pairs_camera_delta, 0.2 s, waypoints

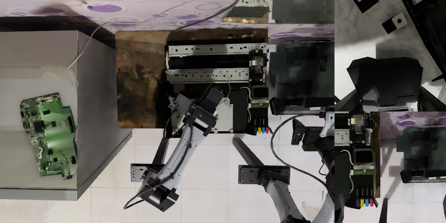R 424 32 776, 5 -57 82, 100 0 -6, 98. L 111 4 1009, 5 -8 100, 51 -86 -9, 56. Camera 1118, -7 12 -99

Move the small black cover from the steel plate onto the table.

L: position x=+0 y=-6 z=-21 rotation rx=+2.2 ry=+1.0 rz=+0.0 grip=-11
